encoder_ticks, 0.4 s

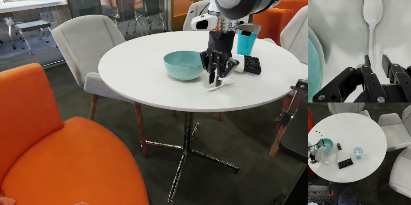R joints 18 32 -6 -142 23 173 -88, 440 60 39, 0 0 -100, -97 23 0, 25. Camera 190 615 354, 58 -60 -56, -74 -67 -5
2248,2416,1981,435,2309,4019,1046,25

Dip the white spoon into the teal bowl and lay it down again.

2222,2473,2006,467,2313,4047,1039,26
